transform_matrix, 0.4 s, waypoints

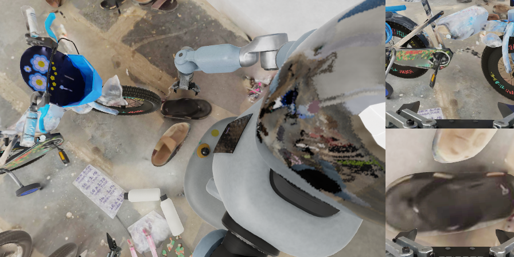R 366 -242 149, -4 15 -99, 93 37 1, 104. L 299 447 564, 76 -31 -57, -37 -93 1, 104. Camera 137 94 1313, 9 -16 -98, -88 -48 0
right matrix: -0.368 0.929 -0.044 0.366 0.917 0.371 0.147 -0.242 0.153 0.013 -0.988 0.149; gripper: 0.104
left matrix: 0.535 -0.371 0.759 0.299 -0.204 -0.929 -0.310 0.447 0.820 0.011 -0.572 0.564; gripper: 0.104

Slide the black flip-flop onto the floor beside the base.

right matrix: -0.392 0.919 -0.050 0.366 0.910 0.395 0.127 -0.238 0.136 0.004 -0.991 0.141
